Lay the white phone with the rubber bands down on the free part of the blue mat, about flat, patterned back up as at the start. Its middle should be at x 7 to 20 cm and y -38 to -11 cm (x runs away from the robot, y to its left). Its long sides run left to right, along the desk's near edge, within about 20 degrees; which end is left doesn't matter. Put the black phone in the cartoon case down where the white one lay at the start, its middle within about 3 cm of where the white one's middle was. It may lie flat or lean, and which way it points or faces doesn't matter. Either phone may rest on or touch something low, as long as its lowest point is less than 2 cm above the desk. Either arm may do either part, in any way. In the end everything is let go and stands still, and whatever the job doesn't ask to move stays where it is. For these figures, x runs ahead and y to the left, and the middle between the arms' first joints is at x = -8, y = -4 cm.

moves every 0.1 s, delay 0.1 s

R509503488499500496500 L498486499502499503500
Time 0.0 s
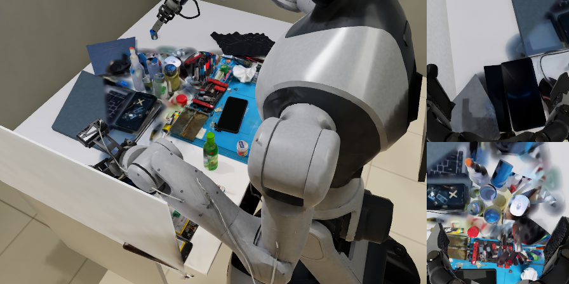C551 R455650496445581519533500595121e562624499 L426677378433556549558498581121e531674312

R517506476497499492500 L496472499503498506500
R517505473498498492500 L495469498503498506500
R517505473498499492500e498482503 L495468498504498506500
R518506471497499491500e498476504 L494466498504497507500
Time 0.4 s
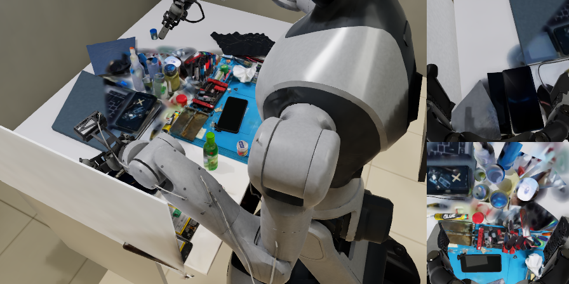C551 R462653487453587515532500595121e562622499 L425668377429550549556499583121e530674313

R517503477499499492500 L495468499504497507500
R518503477499499492500 L495468499504498507500
R520506472497499490500 L495467498504498507500
R518504475498499491500 L494468498504498506500
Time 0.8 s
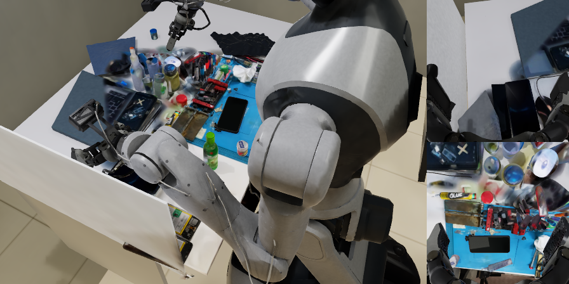C551 R469655476465593511531500595121e560614500 L423656377423541549554500584121e528674314

R517503476499499492500 L495468498504498506500
R519505473498499491500 L495466498504497507500
R517505475498498492500 L495468498503497507500
R517505475499498492500 L495468499503498506500
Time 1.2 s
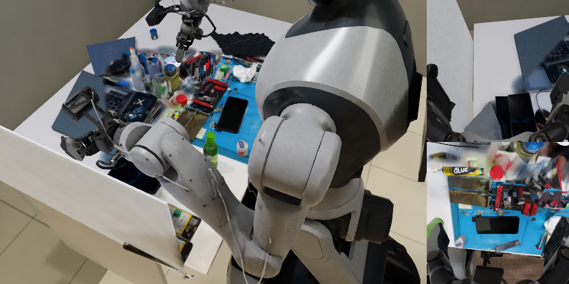C551 R477658465478597507531500595121e558606499 L421643375418531548551500586121e525674317

R518505473498499491500 L496468500504498506500
R516505475498499492500 L496469499504498506500
R509502486499499496500 L498481500502499504500
R508502488499499496500 L499492500
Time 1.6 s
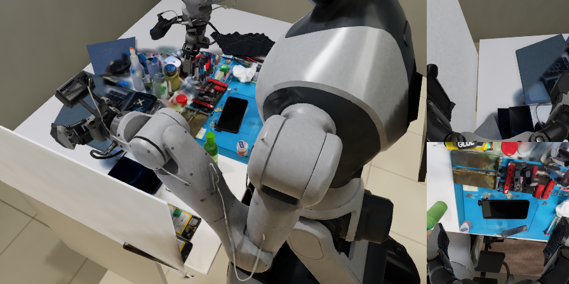C551 R484660455489599503530500596121e555600498 L419632375415523547548500588121e521674319

R509503487499500495500e495485496
R509503488500499496500e495484496
R506501492500499498500
R505501492500500498500
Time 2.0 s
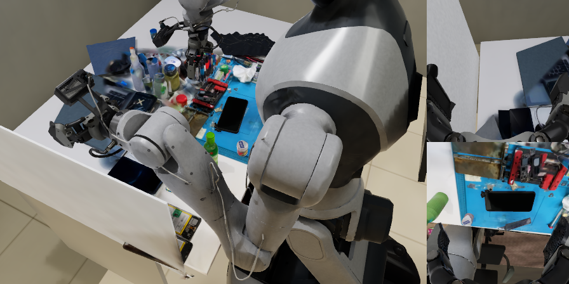C551 R487661451495600502529500596121e553596496 L419631375414522547548500588121e520674319

R505501494500500498500e498482495
R504499498501499498500
R504500495
R504501494499500498500
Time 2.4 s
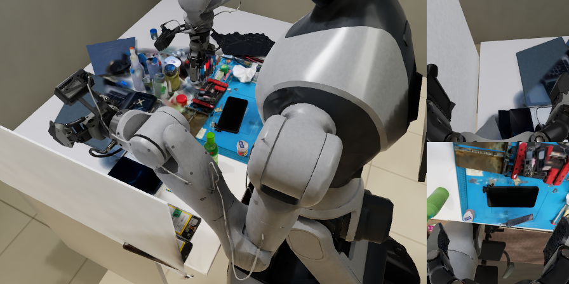C551 R489662448498600501529500596121e552591495 L419631375414522547548500588121e520674319

R503501495
R501501497e498490496
hold
hold
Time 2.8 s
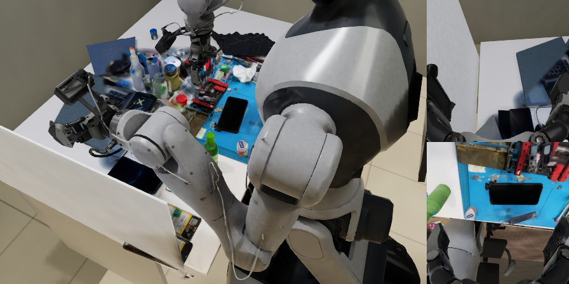C551 R490662447499600500529500596121e552589494 L419631375414522547548500588121e520674319

hold
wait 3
R505507500500491500500
R509514500500483500500
R512517502500482499495
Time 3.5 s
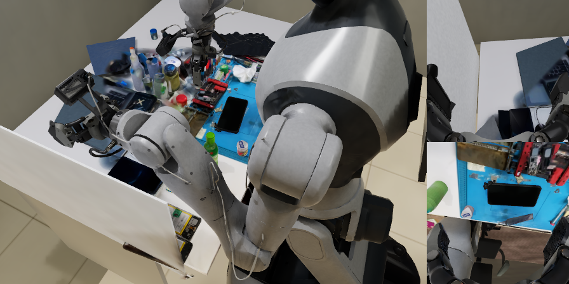C551 R491664446499600500520500598121e552588494 L419631375414522547548500588121e520674319

R512518502499482499495e506494501
R513518502499482500494e506493501
R512516503500482500500
R512517502500481500495
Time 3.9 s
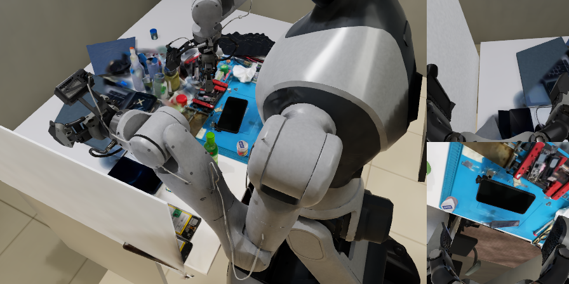C551 R495671446499600498492501600116e554587495 L419631375414522547548500588121e520674319

R512518502500482500500
R513519501500482499495
R512518501499482500500
R512518501499482500500
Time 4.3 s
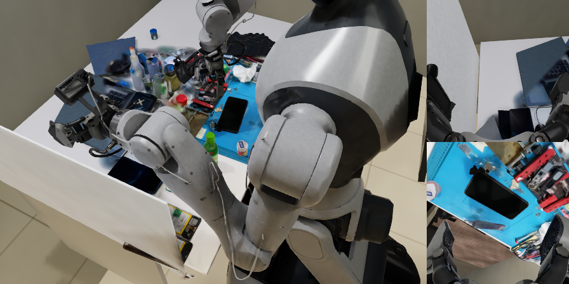C551 R500678447499600498464501593110e556589496 L419631375414522547548500588121e520674319

R513518501499482499500
R513518501499481499495
R513518501500481500495
R513519501500482500495
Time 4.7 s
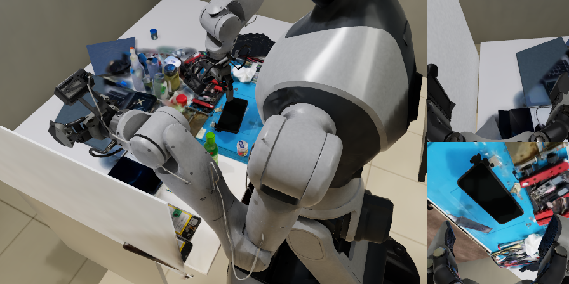C551 R504685447499600497439502579107e557591497 L419631375414522547548500588121e520674319

R513519500499482499500
R513518501499482499500
R513518501499482500500
R512517500499483500494
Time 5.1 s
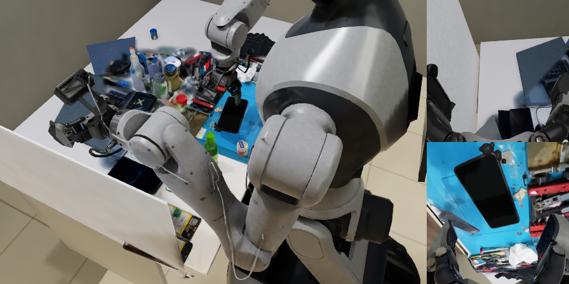C551 R508692447500600496419502559104e558593498 L419631375414522547548500588121e520674319

R511515500500486499494
R509512501500489499500
R505507500500494499500
R504506500500495500500
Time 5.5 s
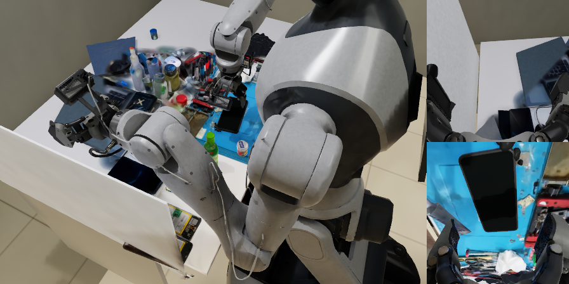C551 R512697447501600496410503543098e558595498 L419631375414522547548500588121e520674319

R504506500500494500500
R506507500499494500500
R505507500499494500500
R505507501500494499500
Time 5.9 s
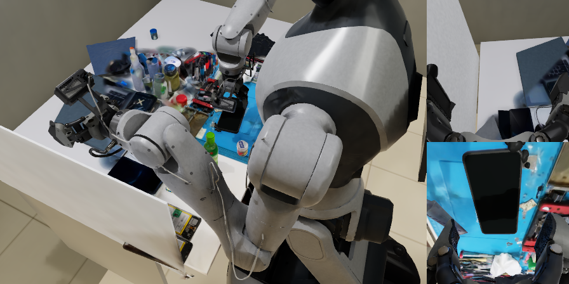C551 R513699447501600495406503534098e559596499 L419631375414522547548500588121e520674319

R504506500500494500500
R502504500500497500500
R502502500
hold
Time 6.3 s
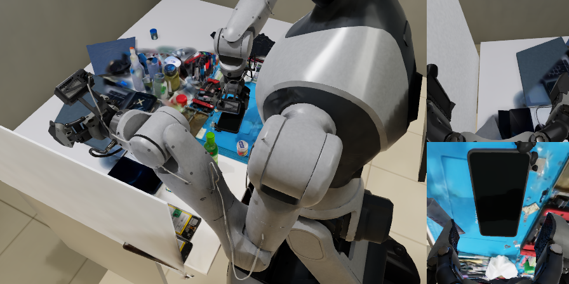C551 R514701447502600495404503528098e558596499 L419631375414522547548500588121e520674319

hold
R503514506502501499490
R506527512504501499490
R505529509503501499493
R503526503
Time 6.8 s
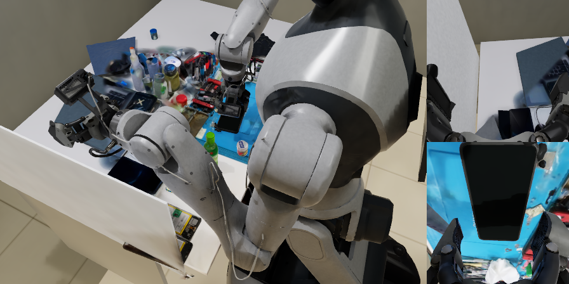C551 R515707450502600498404503529090e557599498 L419631375414522547548500588121e520674319

R501518501500500500495
R501513501500500500495
R499507501500500500484
R499503501500500500486
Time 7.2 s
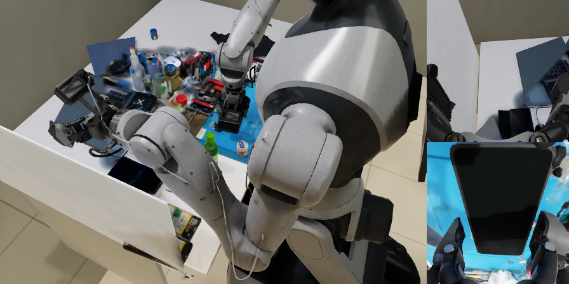C551 R516714450503600498404503529082e555602498 L419631375414522547548500588121e520674319

R499501501500500500479
R499500501500500500481
R498493500500500500480
R498486500500500500480
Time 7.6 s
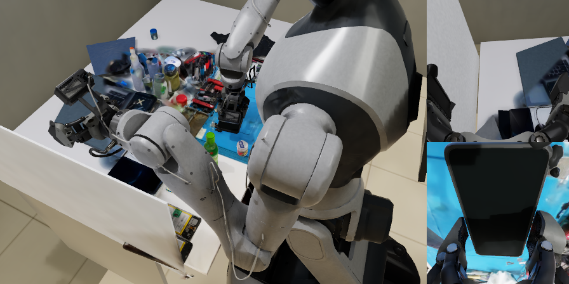C551 R516714450503600498404504529078e555602498 L419631375414522547548500588121e520674319

R492475497
R488468495
R489479497
R494492499e502500501
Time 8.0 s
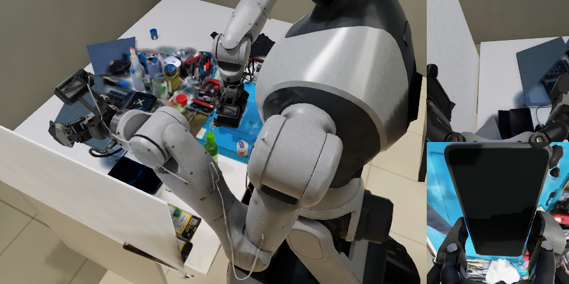C551 R514705449504600498405504529078e556598498 L419631375414522547548500588121e520674319

Re502504501
hold
hold
hold
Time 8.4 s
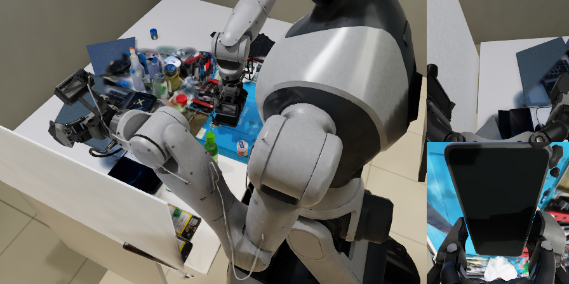C551 R513704449503600498404503529078e555598498 L419631375414522547548500588121e520674319

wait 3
R486500495501502501490
R472501489501505502490
R467501487501505502490
R467501487501504502490
R465501487501504502490
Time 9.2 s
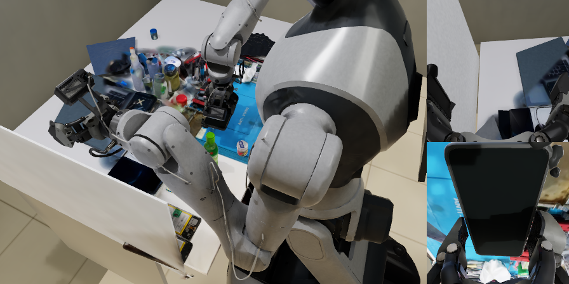C551 R504704445501600499406501535078e548599494 L419631375414522547548500588121e520674319

R467500487501505502490
R467500487501505502490
R466501486501505502490
R467501487501505502490
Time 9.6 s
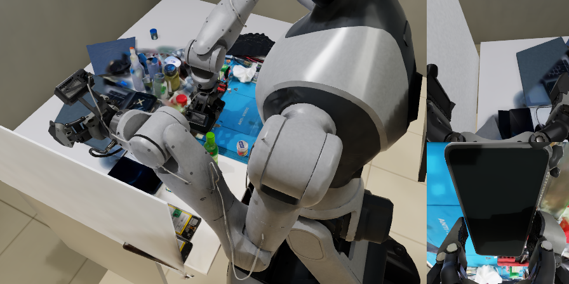C551 R491704440498600500409498541078e538601488 L419631375414522547548500588121e520674319

R468504486501504502490
R468507487501504502490
R480505491e489511489
R488509495e493512493
